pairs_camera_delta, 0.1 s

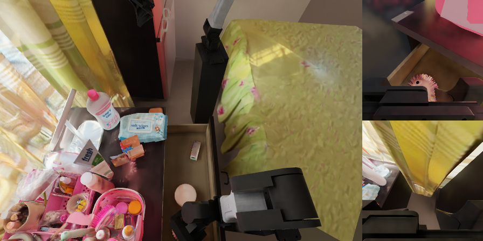R -167 -412 773, -71 47 53, -22 -86 46, 74. L 14 395 709, -59 67 45, -57 -74 36, 65. Camera 714, 0 -47 -88

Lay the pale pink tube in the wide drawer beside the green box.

R: position x=+0 y=+0 z=+0 rotation rx=+0.0 ry=+0.1 rz=+0.0 | L: position x=+2 y=-1 z=-2 rotation rx=+0.1 ry=+0.7 rz=-0.5 grip=-1
